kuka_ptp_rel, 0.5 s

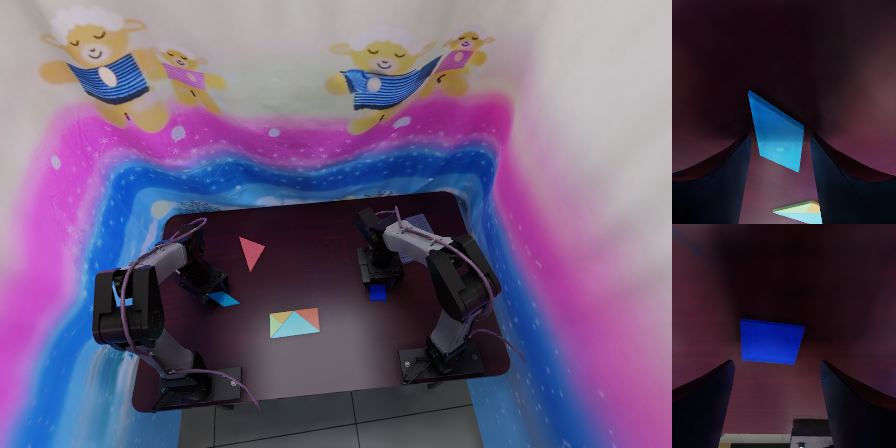R joints 26 97 58 -50 0 25, 220 -186 37, 1 0 -100, 2 -100 0, 65. L joints 0 97 51 -44 1 -51, 244 282 13, 0 -1 -100, 78 -62 0, 45. Camera -162 -41 1000, 53 -3 -85, -10 -100 -2

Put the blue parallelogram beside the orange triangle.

R: PTP_REL {A1 0.37, A2 1.35, A3 -0.85, A4 2.04, A5 0.07, A6 4.68}
R: GRIP(65.6)
L: GRIP(44.3)
